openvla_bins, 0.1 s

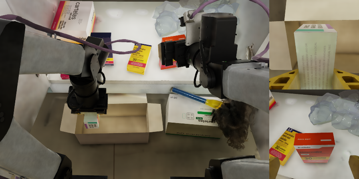R 130 -122 604, -19 -41 89, 97 -18 13, 90. L -126 62 639, -7 50 86, 100 1 7, 38. Camera 711, -1 -57 -82

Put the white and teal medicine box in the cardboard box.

126 126 138 127 129 129 245 128 130 132 128 128 128 96
